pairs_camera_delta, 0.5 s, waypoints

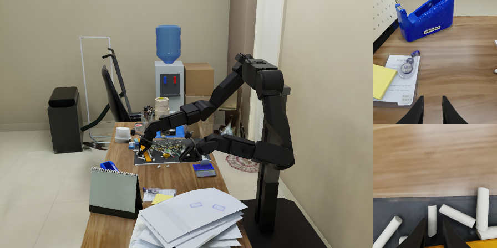R -261 162 1901, -47 87 11, -9 -18 98, 18. L -23 163 1560, -86 49 13, -6 -35 93, 19. Camera 824, 0 -94 -34

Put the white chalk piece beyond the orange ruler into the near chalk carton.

R: position x=-1 y=+0 z=+0 rotation rx=+0.1 ry=+0.0 rz=+0.1 grip=-16 | L: position x=+0 y=+0 z=+0 grip=+1
